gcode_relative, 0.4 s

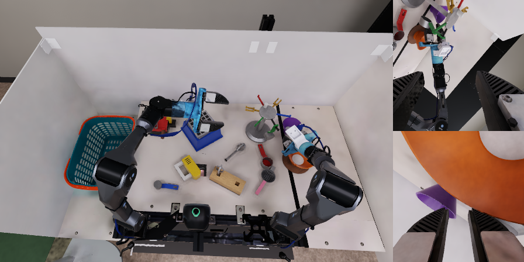R 403 -395 218, 75 4 -66, -45 76 -46, 30. L 359 -47 450, 15 -95 -27, 62 -12 78, 74. Camera -89 29 1077, 50 3 -86, 4 -100 -1

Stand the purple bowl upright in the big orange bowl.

T1 G91 G1 X-1.5 Y-0.4 Z0.0 A0.0 B0.1 C-0.3 S30.6
T2 G91 G1 X0.0 Y0.0 Z0.0 A0.0 B0.0 C0.0 S74.5
